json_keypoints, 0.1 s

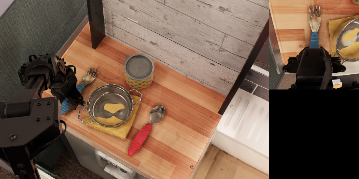R 237 157 19, 1 -12 -99, 2 -99 12, 24. Camera 26 -142 835, 35 21 -91, 53 -85 0
{"arm": {"points": [235.1, 171.4, 138.2, 236.1, 179.4, 16.4, 237.0, 135.2, 21.7]}}

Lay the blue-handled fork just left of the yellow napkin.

{"arm": {"points": [235.7, 170.5, 134.8, 236.4, 185.0, 12.1, 237.5, 127.3, 19.1]}}
